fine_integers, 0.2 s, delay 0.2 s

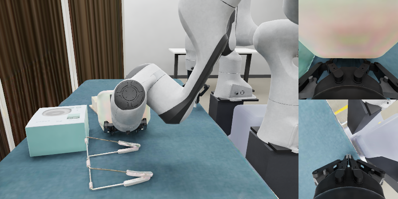R 219 -67 42, -10 -9 -99, -87 49 5, 2. L 538 200 14, 12 -76 -64, -99 -16 1, 81. Camera 467 909 360, -2 -95 -31, -100 2 0
21938,-6721,4187,15254,-25885,403,200,53766,20037,1363,18512,-15752,8606,8088

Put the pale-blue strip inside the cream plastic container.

21768,-6783,9518,15231,-25864,367,0,53739,20049,1390,18536,-15751,8595,8089
